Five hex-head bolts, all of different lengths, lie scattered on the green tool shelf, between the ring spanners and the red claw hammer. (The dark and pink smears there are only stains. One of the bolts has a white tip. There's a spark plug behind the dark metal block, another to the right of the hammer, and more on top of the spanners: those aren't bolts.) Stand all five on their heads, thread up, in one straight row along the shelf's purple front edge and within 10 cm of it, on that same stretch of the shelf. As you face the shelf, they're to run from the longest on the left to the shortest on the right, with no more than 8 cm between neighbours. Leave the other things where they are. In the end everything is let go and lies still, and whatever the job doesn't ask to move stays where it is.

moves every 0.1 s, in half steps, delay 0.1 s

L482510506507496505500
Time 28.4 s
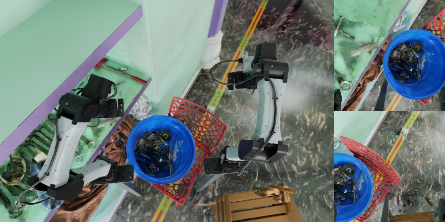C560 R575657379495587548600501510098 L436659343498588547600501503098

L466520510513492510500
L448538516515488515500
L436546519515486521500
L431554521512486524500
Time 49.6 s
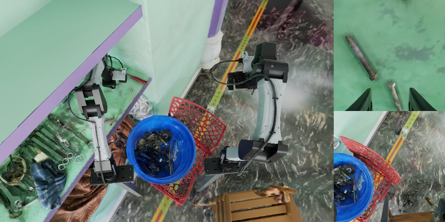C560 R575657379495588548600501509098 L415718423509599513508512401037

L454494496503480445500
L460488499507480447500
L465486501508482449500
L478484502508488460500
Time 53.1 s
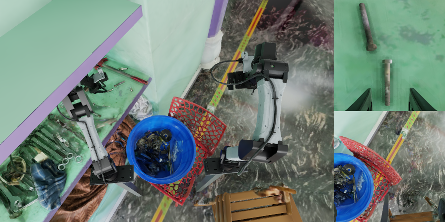C560 R575657379495588548600501509098 L400724420552583518533499406037

L500494500
L502492501
L502492501
L501492503
L501492503
L505504509503502499500
L507514514504506500500
L510524513
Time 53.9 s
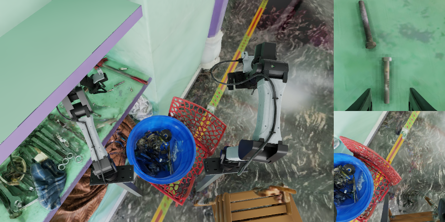C560 R575657379495588548600501509098 L400724419552583517533499406037

L512530513503502499500
L511526509
L514524503
L512518503
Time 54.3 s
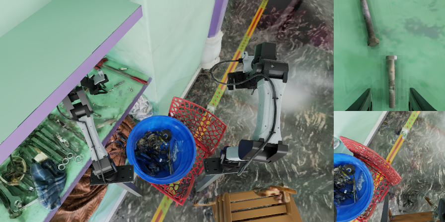C560 R575657379495588548600501509098 L399728421552583519532501405037

L514518503
L516520504
L516522502
L514516502
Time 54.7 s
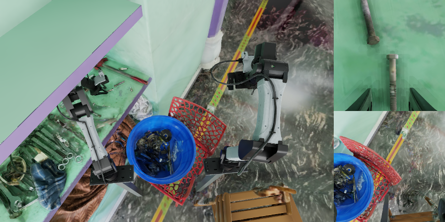C560 R575657379495588548600501509098 L399730421552583519532502405037

L511510500
L510506502
L510506502
L510506502
L509506504
L510504502
L510504502
L510504502
L510504502
L510504502
L510504502
L510504502
L510504502
L510504502
L510504502
L510504502
L510504502
L510504502
L510504502
L510504502
L510504502
L510504502
L510504502
L510504502
L510504502
L508504501
L510508502498500499487
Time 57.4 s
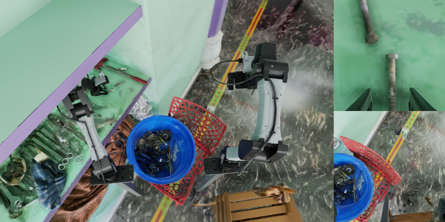C560 R575657379495588548600501509098 L399731421552583519532501405037

L510512502498500499487
L508510501496500498469
L508510501496500498475
L507508503498500499494
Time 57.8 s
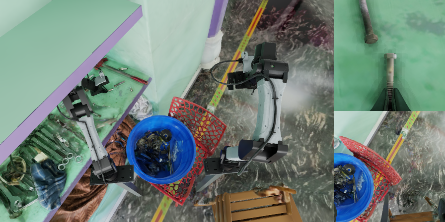C560 R575657379495588548600501509098 L400731421553583519532501405006

L507508505498500499495
L507508503498500499495
L507508503498500499495
L508480506502500505495
L510454508504502510495
L522442505505504526495
L535428504505510541495
L544424499505512552495
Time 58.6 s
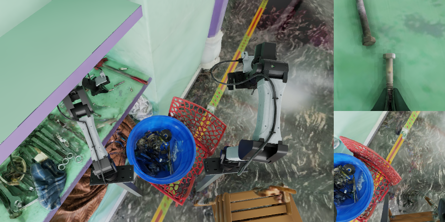C560 R575657379495588548600501509098 L402730420550585517531501405006

L541426500506512554495
L528434494505510556495
L521444491504508558495
L516446492505508561495
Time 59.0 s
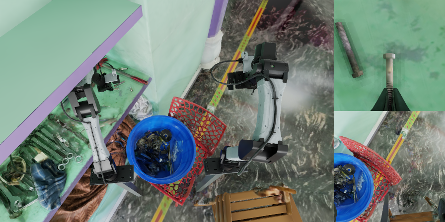C560 R575657379495588548600501509098 L412723419530595513520507402006

L516444493505508561495
L513440495506508559495
L511440494506506559495
L507440492508506559495
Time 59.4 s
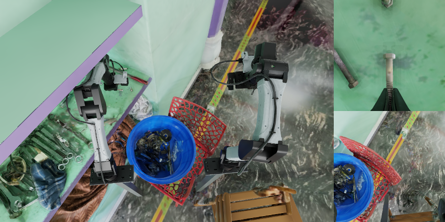C560 R575657379495588548600501509098 L420720418505599510509509401006

L507438492507508561495
L505446493505508561495
L504454495505508561495
L502468496504508560495
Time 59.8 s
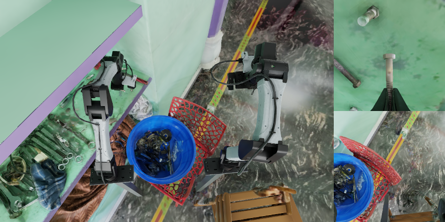C560 R575657379495588548600501509098 L426718417480598509498509400006

L500484494500508558495
L501490492497508559495
L502496490497510559495
L505496493499510560495
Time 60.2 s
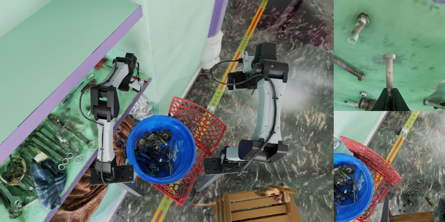C560 R575657379495588548600501509098 L432718415454588510488505401006

L507488494503512562495
L507488494503512562495
L509490493505512562495
L509494495506512559495
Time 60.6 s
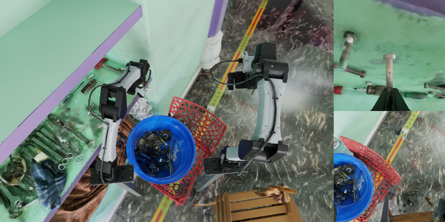C560 R575657379495588548600501509098 L437719414437576513480499402006

L505494498507510551495
L497488501508508538495
L495488502509506532495
L498490504509506530495
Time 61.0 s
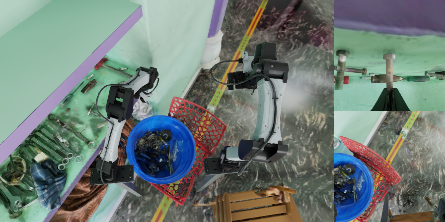C560 R575657379495588548600501509098 L440721412424563516475494403006

L500492504507506525495
L502498505507504520495
L501498507508504516495
L498496506507502514495
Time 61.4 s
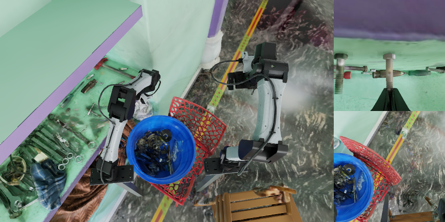C560 R575657379495588548600501509098 L441722412420557518474494404006

L497496503503502510495
L497496501503502510495
L497496503503502508495
L497496503503502508495
L497496501503502510495
L497496501503502508495
L497496501503502508495
L497496501503502508495
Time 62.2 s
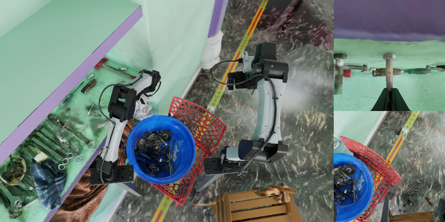C560 R575657379495588548600501509098 L441722412419556519473493404006

L499496502503502508495
L499496502501502507495
L499496502501500507495
L499496502504502506495
L500496504504502506495
L498496504502502505495
L499496502502500505495
L499496502502500505495
L500496504504500506495
L500496504504502506495
L500496504504502506495
L500496504504502506495
L499496502502502505495
L499496502502500505495
L499496502502500505495
L500496504504502506495
L500496504504502506495
L500496504504502506495
L499496502502502505533
L499496502502500505533
L499496502502500505520
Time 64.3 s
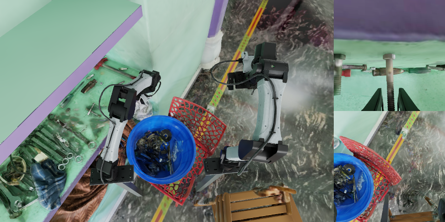C560 R575657379495588548600501509098 L440723412419555519473493404027

L500496504504502506500
L500494506504502506500
L500494506504502506500
L504470510511500500500
L508446516518498494500
L494422521521492480500
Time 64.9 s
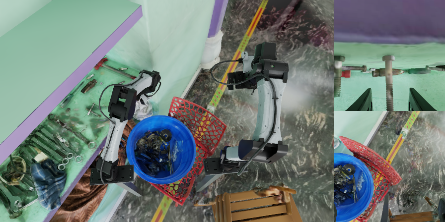C560 R575657379495588548600501509098 L441723412419556518473493404037

L478398528526488469500
L464392535529482460500
L452394539531480456500
L455436542523480455500
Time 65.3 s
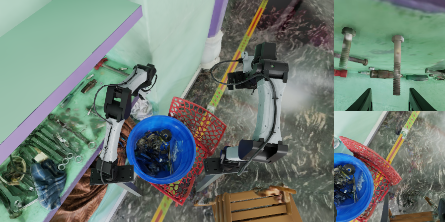C560 R575657379495588548600501509098 L437716414427567516481503402037

L461478542516482455500
L473498545514480454500
L480510548514480456500
L491520555516478457500
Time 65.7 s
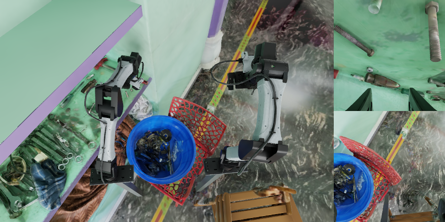C560 R575657379495588548600501509098 L428712420443581514495513401037

L495526554514478454500
L498522551516476455500
L500514548516476455500
L503504534514480467500
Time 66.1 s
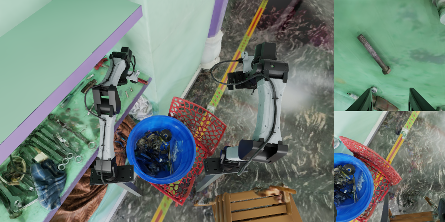C560 R575657379495588548600501509098 L424717428462591513510519402037

L503504529514482471500
L502504527513484473500
L499500523513488479500
L494502519510490487500
